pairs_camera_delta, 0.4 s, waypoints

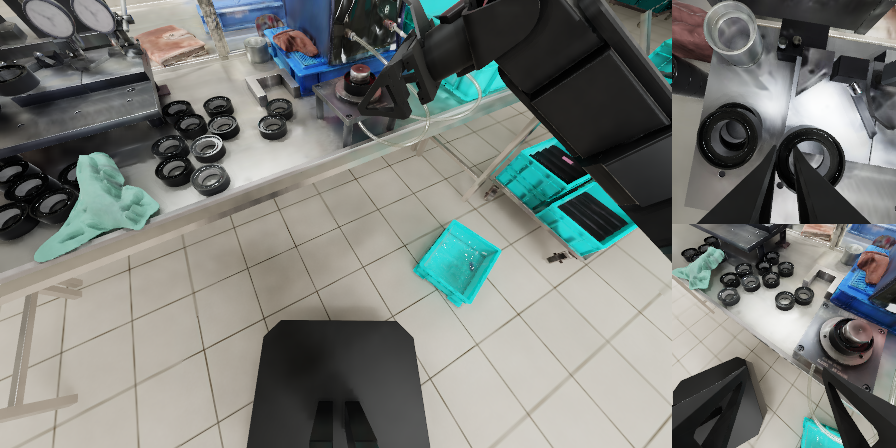R 63 -209 339, -68 5 73, 43 -78 45, 85. L -616 -257 375, -28 15 95, 79 -53 31, 18. Base. Camera 343, 2 -49 -87

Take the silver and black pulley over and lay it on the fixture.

R: position x=+1 y=+0 z=+0 rotation rx=+0.0 ry=-0.2 rz=+0.0 grip=+1 | L: position x=-3 y=-2 z=+16 rotation rx=-0.1 ry=-0.4 rz=-0.5 grip=-13 | base forward=+0 left=+0 turn_left=+0.0
